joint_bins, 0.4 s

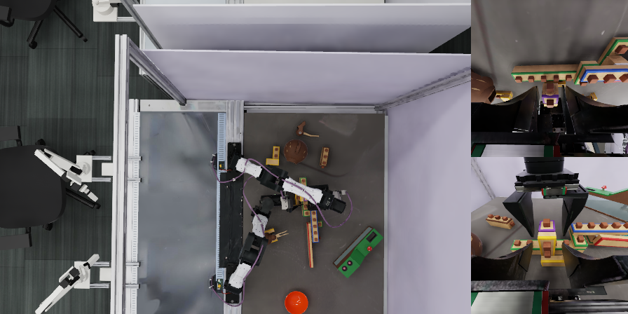R joints 70 139 74 69 64 -3, 326 134 63, 100 10 1, 10 -100 0, 66. L joints -23 125 110 -73 1 -28, 366 137 79, 1 -3 -100, 10 -99 3, 64. Camera 56 289 2009, -3 2 -100, 100 1 -3

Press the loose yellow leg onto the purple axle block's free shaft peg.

128 128 128 129 126 127 233 128 127 127 128 129 128 193
